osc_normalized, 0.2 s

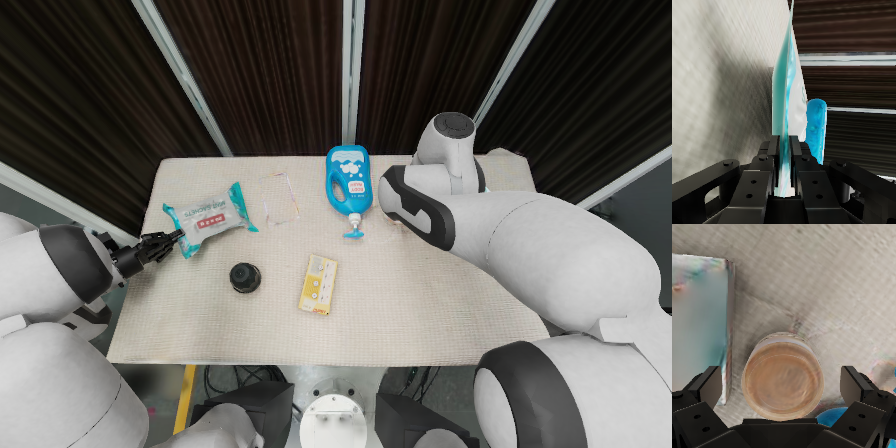R 589 -150 117, 0 0 -100, -67 75 0, 85. L 459 470 61, 70 -67 -26, 18 -18 97, 7. Camera 205 12 908, 37 4 -93, 10 -99 0

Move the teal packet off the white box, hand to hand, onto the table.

[-0.006, -0.004, -0.147, 0.000, 0.000, 0.000, -1.00, -0.003, 0.005, -0.046, 0.115, 0.115, 0.000, 0.06]
